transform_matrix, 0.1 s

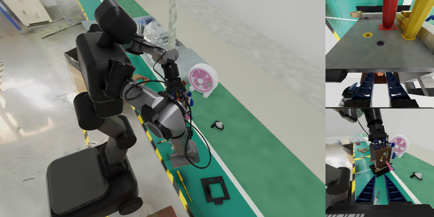R 274 -291 196, 38 86 -34, 92 -39 2, 23. L 370 -111 183, 5 -48 -88, 99 11 -1, 27. Camera -130 -892 1081, 31 62 -73, 90 -43 1
right matrix: 0.112 0.919 0.377 0.274 0.318 -0.393 0.863 -0.291 0.942 0.024 -0.336 0.196; gripper: 0.023
left matrix: -0.104 0.993 0.047 0.370 0.871 0.114 -0.479 -0.111 -0.481 -0.009 -0.877 0.183; gripper: 0.027

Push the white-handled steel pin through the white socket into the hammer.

right matrix: 0.112 0.920 0.377 0.274 0.318 -0.392 0.863 -0.291 0.942 0.023 -0.336 0.196; gripper: 0.024
left matrix: -0.104 0.993 0.046 0.369 0.871 0.114 -0.479 -0.106 -0.481 -0.009 -0.877 0.183; gripper: 0.000
